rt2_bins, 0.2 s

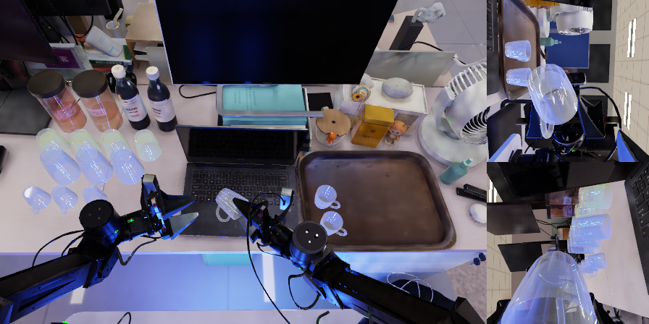R 275 -37 171, 64 76 -12, -8 -9 -99, 52. L 272 65 178, 34 -94 -4, 2 -3 100, 87. Camera -4 -29 847, 51 -3 -86, -1 -100 2

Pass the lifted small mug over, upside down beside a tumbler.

0 126 132 129 133 125 129 223 127 126 129 125 130 126 0
